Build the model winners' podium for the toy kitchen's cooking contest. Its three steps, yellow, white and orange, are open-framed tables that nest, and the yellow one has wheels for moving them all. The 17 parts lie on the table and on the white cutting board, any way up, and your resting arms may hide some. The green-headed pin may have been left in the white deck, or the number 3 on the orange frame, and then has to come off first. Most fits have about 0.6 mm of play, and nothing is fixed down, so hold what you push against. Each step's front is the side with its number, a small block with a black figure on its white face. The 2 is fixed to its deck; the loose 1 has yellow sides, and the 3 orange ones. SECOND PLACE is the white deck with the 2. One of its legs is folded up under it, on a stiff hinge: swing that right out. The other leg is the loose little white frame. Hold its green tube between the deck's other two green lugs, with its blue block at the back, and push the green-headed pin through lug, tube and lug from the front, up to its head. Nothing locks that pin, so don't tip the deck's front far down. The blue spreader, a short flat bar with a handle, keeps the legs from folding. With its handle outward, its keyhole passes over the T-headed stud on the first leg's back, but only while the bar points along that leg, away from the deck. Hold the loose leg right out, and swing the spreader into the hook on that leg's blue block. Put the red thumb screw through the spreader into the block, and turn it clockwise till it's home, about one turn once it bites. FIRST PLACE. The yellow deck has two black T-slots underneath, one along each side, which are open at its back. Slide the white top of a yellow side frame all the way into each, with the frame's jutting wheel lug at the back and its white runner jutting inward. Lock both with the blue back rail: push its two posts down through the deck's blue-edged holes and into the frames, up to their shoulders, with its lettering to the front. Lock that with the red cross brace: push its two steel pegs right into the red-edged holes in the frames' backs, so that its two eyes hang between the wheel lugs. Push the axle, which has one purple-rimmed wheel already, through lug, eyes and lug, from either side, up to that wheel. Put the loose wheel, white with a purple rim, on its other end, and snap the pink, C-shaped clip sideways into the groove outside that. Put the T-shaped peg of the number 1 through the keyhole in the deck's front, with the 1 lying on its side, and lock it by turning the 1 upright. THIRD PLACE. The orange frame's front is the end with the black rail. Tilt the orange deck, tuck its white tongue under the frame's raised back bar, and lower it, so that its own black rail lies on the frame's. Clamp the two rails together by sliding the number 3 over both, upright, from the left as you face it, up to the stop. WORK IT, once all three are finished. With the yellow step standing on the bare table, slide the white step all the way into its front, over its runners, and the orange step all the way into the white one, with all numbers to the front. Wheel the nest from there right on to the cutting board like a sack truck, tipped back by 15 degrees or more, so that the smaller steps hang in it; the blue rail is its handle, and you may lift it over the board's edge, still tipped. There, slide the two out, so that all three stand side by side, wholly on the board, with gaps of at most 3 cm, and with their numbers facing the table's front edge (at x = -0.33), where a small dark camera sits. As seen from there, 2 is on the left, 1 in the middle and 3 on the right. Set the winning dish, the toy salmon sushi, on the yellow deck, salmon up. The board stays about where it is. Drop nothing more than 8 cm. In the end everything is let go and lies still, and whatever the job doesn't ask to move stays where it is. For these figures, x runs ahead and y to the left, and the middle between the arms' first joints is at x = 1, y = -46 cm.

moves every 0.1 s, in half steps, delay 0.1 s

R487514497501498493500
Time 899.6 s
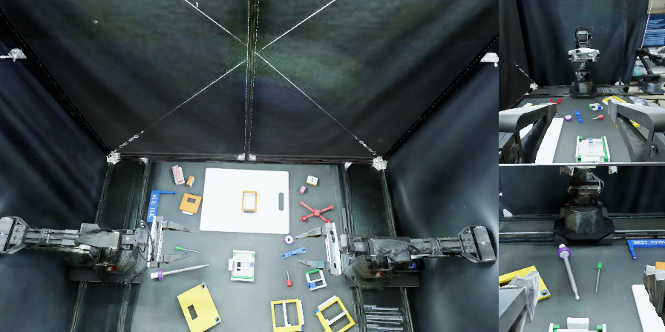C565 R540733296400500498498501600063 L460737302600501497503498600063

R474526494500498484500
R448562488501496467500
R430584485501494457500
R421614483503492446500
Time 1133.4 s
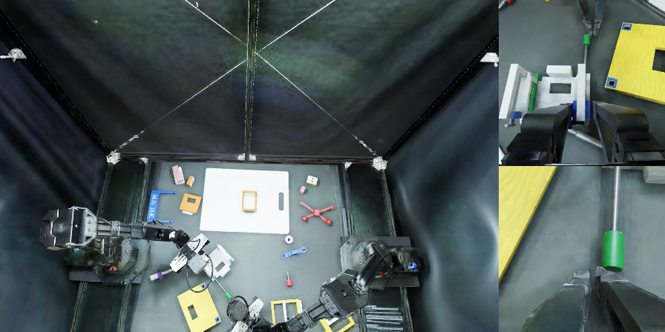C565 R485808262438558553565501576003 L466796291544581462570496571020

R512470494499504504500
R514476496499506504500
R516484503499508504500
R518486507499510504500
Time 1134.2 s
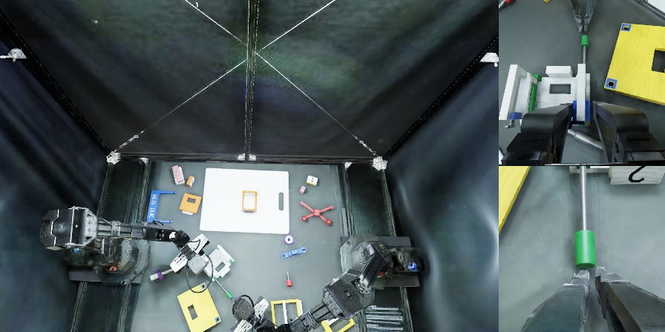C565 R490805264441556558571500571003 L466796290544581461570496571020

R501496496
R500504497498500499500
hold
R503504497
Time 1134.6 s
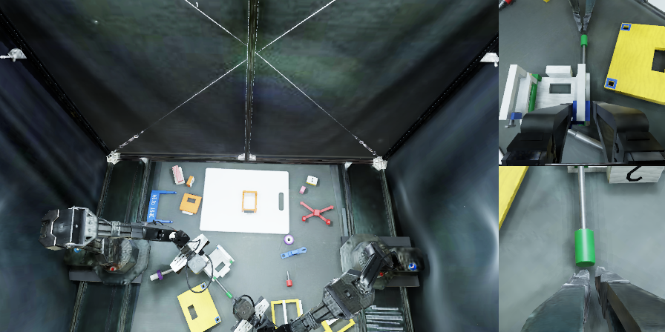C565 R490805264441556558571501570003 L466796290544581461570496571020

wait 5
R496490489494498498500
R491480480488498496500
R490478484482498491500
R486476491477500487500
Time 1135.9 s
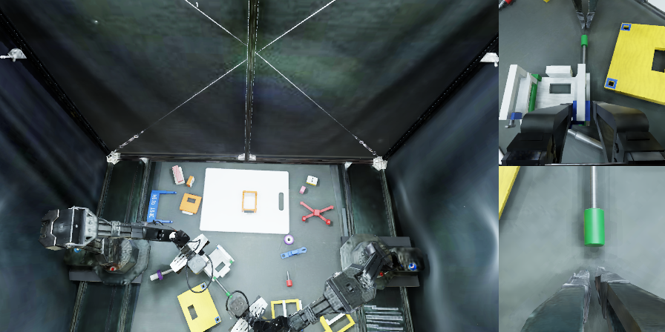C565 R491806261452574547569500572003 L466796290544581461570496571020

R485478503477502487500
R483478505481502492500
R487492507488504496500
R489504507496504499500
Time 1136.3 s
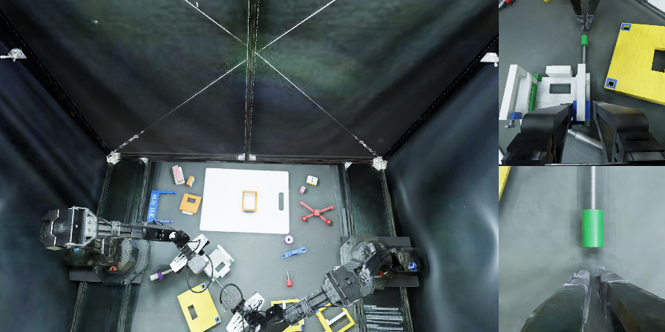C565 R491807262460583539569500572003 L466796290544581461570496571020

R489504507
R491502505
R492496504
R495492506
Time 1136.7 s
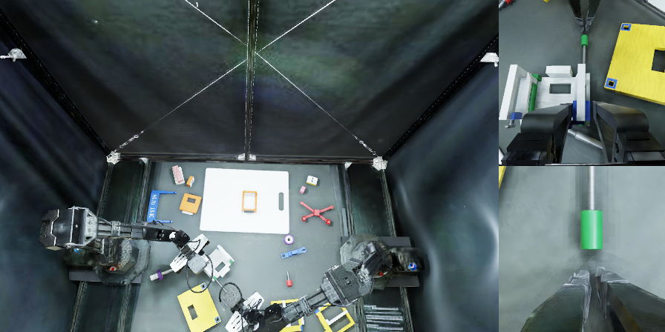C565 R491808262461584539570499572003 L466796290544581461570496571020

R495494506
R495494506
R495492506
R497494507
R495492506
R493492505
R495492506
R495492506
R495492506
R495492506
R495492506
R497494507
R496494505
R497494503
R499494502
R497494500
R496494502
R497492500
R499494502
R497492503
R497494500
R496492502
R497494500
R497494500
R490482500497500503500
R484470495496498505500
R484482500
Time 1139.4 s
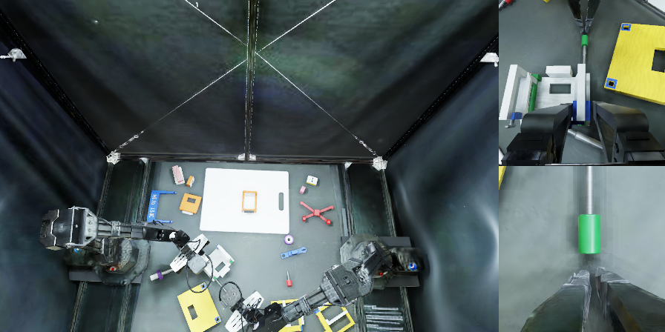C565 R490807263461584539570500571003 L466796290544581461570496571020

R488498506499500502500
R489502507
R488502508
R487500510
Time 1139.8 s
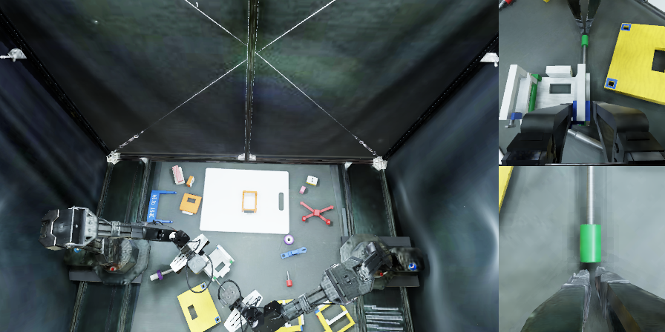C565 R489807264460584538570501571003 L466796290544581461570496571020

R487500507
R487502510
R486500511
R485502516
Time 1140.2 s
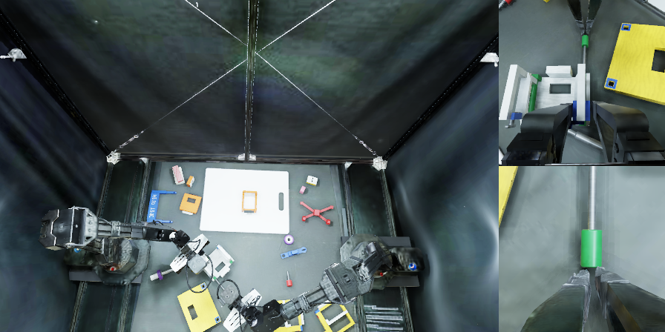C565 R488806264460584538570501572003 L466796290544581461570496571020

R485500519
R484500520
R482502522
R481502523
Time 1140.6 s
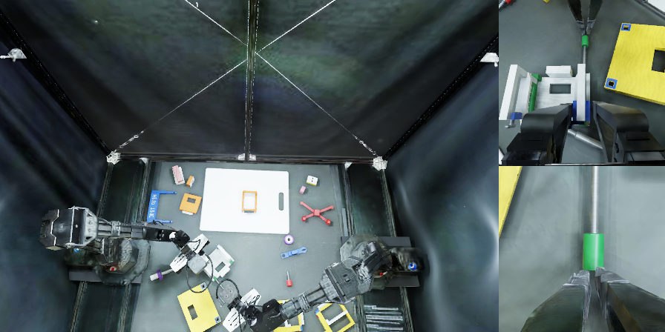C565 R487806265460584537569501572003 L466796290544581461570496571020

R485500519
R487502513
R488502508
R491502508
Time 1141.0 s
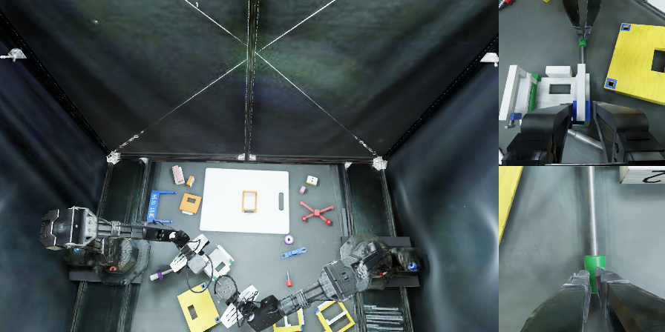C565 R486805268460583538570501571003 L466796290544581461570496571020

R492502504
R498506506
R499504507501500498500
R501504506
R501506506
R499506504
R500504503
R499504504
R501506506
R499506504
R499506504
R499504504
R499506504
R499506504
R501506506
R499506504
R501506506
R500504503
R499504504
R499504504
R501506506
R499506504
R500506503
R499504504
R502508507503500497528
R504512508503500497528
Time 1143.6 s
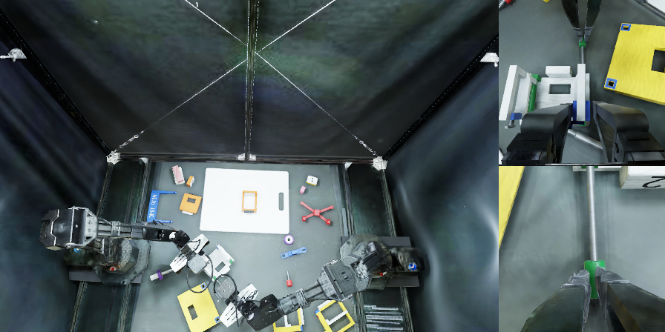C565 R485805268460583538570501571008 L466796290544581461570496571020

R502510504503500497516
R502510504
R504514498
R504516488500496500500
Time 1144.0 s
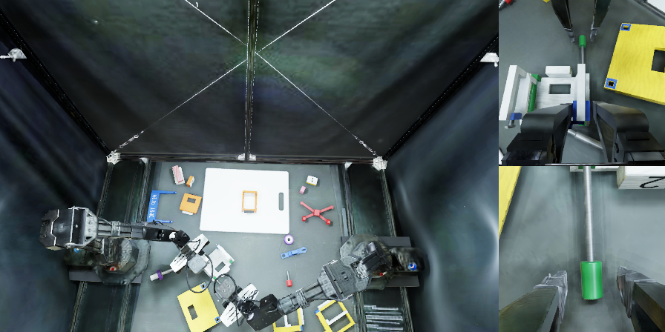C565 R486806269460583538570500571030 L466796290544581461570496571020

R504518488
R506518487
R506514487
R506512489
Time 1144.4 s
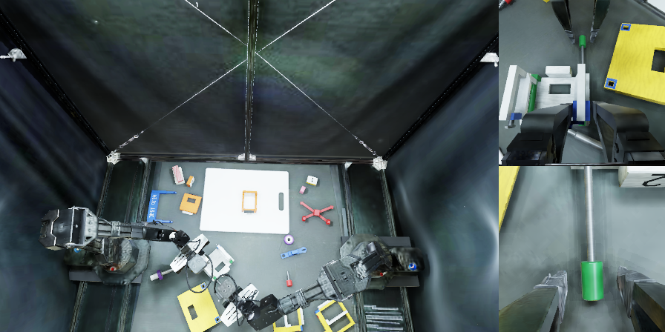C565 R486807269460583538570501572030 L466796290544581461570496571020

R504508495
R498502499500500500500
R500504500
hold
R500504497
R501504498
R500504497
R500504497
R500504497
hold
R500504497
R500504497
R501504496
R500504500
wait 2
R503512500500500497500
R504520498
R504518501498502496495
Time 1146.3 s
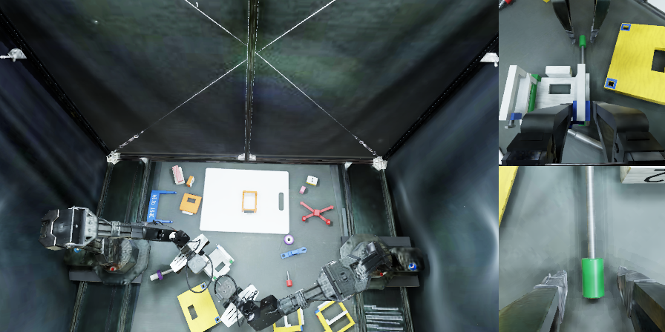C565 R486808268460583538569501572030 L466796290544581461570496571020

R502510501500502497495
R502508504500500497490
R501506506498500499490
R500506503498502499490
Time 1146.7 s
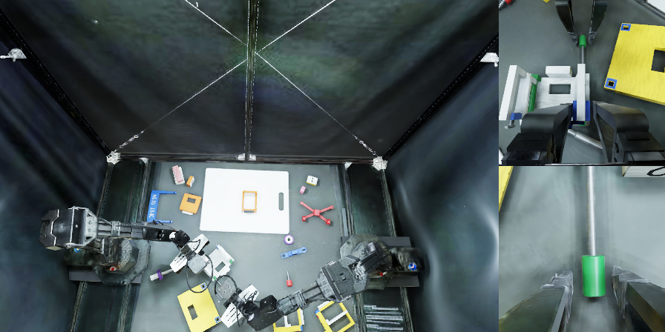C565 R486809268460584537570501572021 L466796290544581461570496571020

R503506505501502498492
R502506507501502498493
R502504504501500498494
R502504504501500498495
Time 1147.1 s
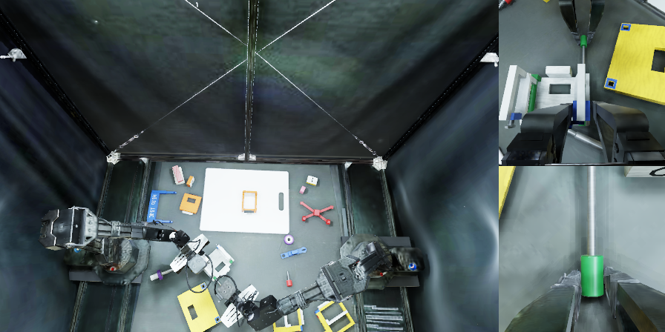C565 R486809268460584537570501572013 L466796290544581461570496571020

R502504504501500498495
R502500504501500498505
R500494503
R500496503
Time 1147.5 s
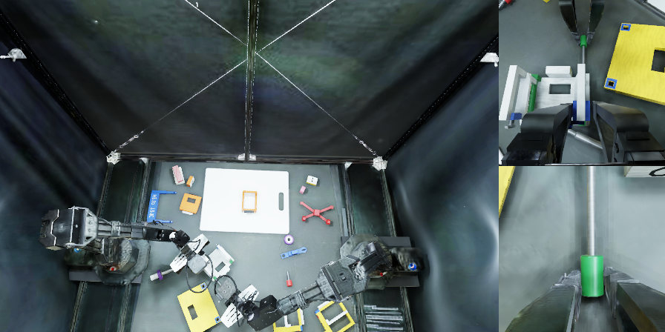C565 R486809268460584537570501572013 L466796290544581461570496571020

R499496502
R499496502
R499496502
R499496502
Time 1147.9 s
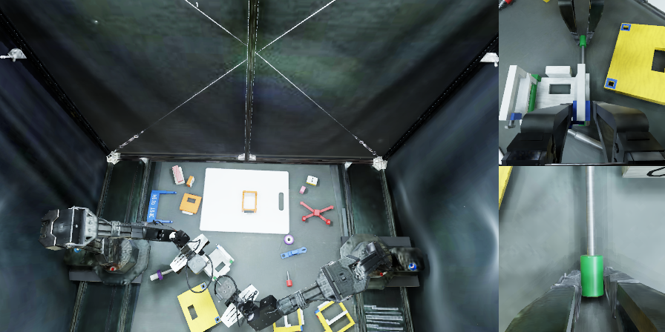C565 R486809268461584538569500572013 L466796290544581461570496571020

hold
R497496500
R497496500
R497496500
R497496500
hold
R497496500
hold
R497496500
R490484500496500502500
R485472496493500502500
R487468494490500500500
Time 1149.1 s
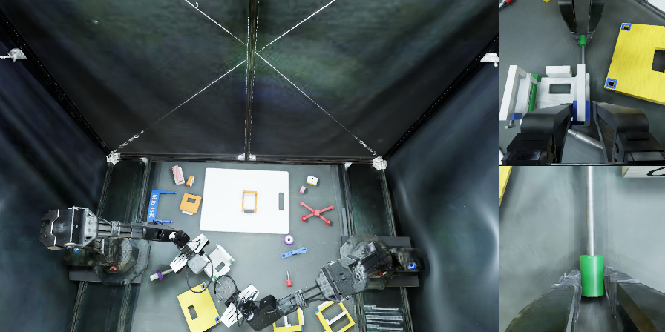C565 R486809268462584537570500572013 L466796290544581461570496571020

R491470498490500497500
R493470497491498495500
R493472497491500495500
R494486498493500497500
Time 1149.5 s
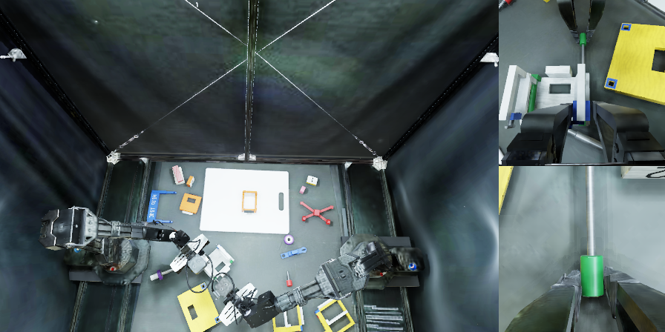C565 R486807268466588534569499572013 L466796290544581461570496571020

R493498499497500497500
R492502504
R491500505
R487502510
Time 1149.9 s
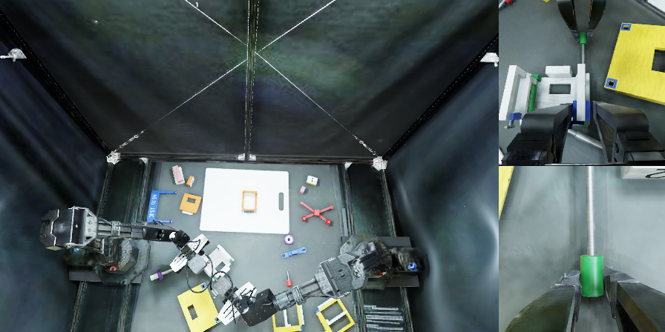C565 R486807268468589532570499572013 L466796290544581461570496571020

R487502510
R485500509
R483502512
R482500516
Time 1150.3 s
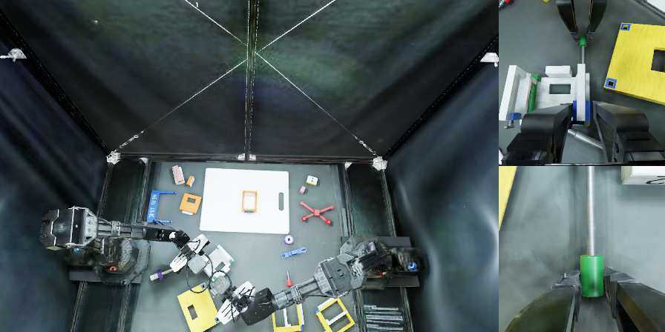C565 R485807269468589532570499572013 L466796290544581461570496571020

R481498518
R482500516
R481500518
R479498519
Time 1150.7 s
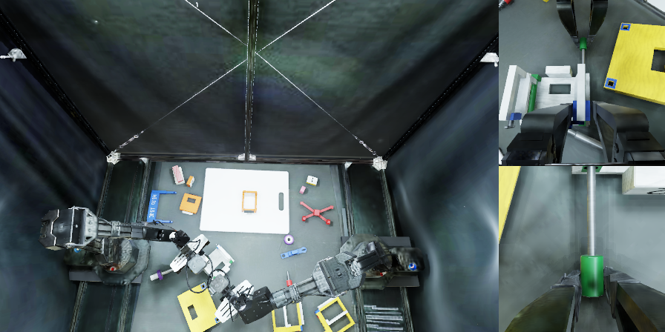C565 R484807270469590532569499572013 L466796290544581461570496571020

R479496519
R481496518
R482498519
R485498516
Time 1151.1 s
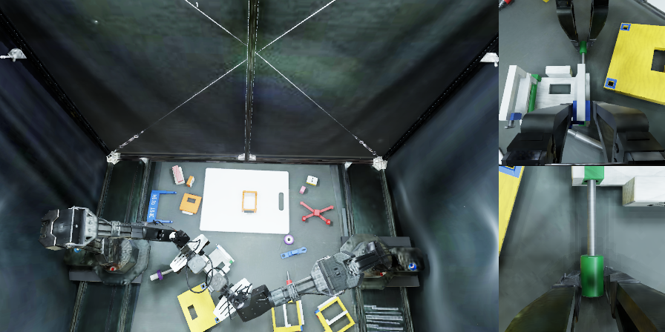C565 R483807271469590532569499572013 L466796290544581461570496571020

R487498513
R491496508
R495498509
R496494505
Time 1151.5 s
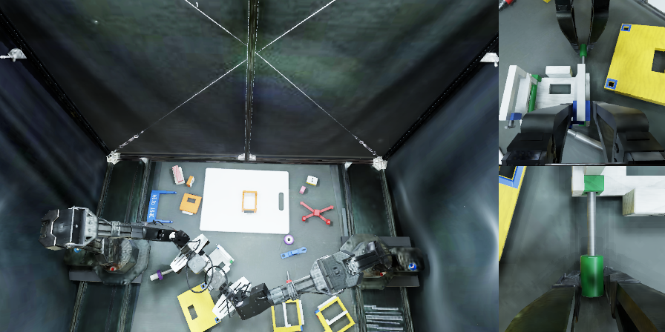C565 R482807272469590532570499572013 L466795290544581461570496571020

R498498506
R498496506
R495496506
R498498506
R498498506
R498498506
R499498504
R498498506
R499498504
R498496506
R498498506
R498498506
R499496504
R499496504
R497496503
R497490503500500503516
R495484503499500504516
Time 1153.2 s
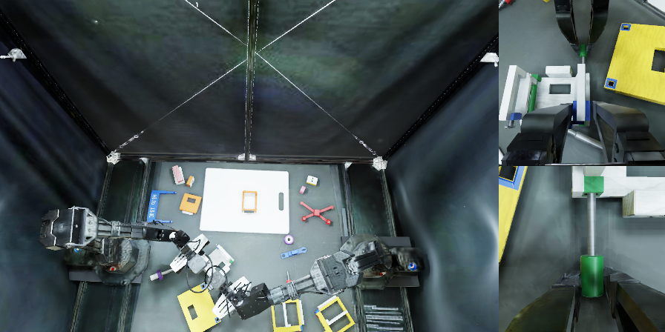C565 R481807272468589532569499572015 L466796290544581461570496571020

R497484503499500504511
R498486499
R502490491507498511500
R505492484516498518500
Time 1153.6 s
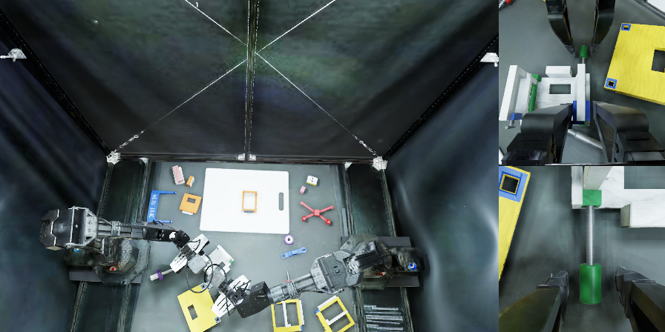C565 R480806274467589532569500572028 L466796290544581461570496571020

R508504483524498522500
R512516476528494523500
R512514482528494523500
R512514489528496523500
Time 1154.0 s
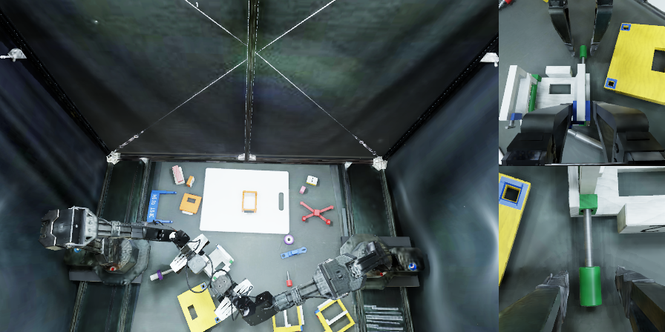C565 R480806274455578544571501570028 L466796290544581461570496571020

R512512492521496515500
R510510490513496506500
R511512493507496501495
R512514494504498498495
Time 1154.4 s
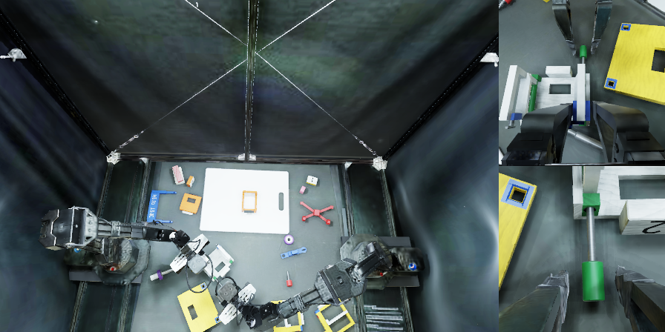C565 R480806273447568551570501571027 L466796290544581461570496571020

R512514494503498497492
R512510492503498497492
R510512490503498497492
R510512490501498498492
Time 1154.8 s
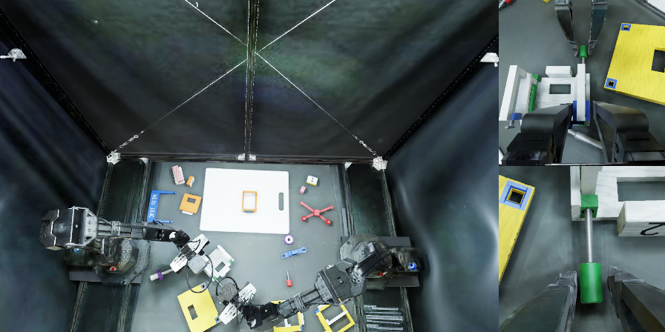C565 R480806274447568551570501571017 L466796290544581461570496571020

R510512490501500498494
R510512490503500497495
R512510489503498497495
R510512490501498496495
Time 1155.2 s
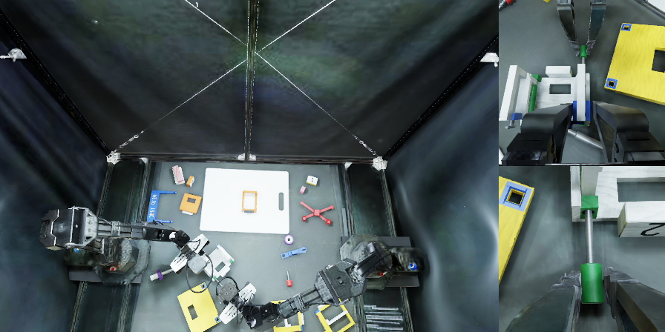C565 R480806274447568551570501571013 L466796290544581461570496571020

R510510490500498497506
R510514490
R512514492
R510510490
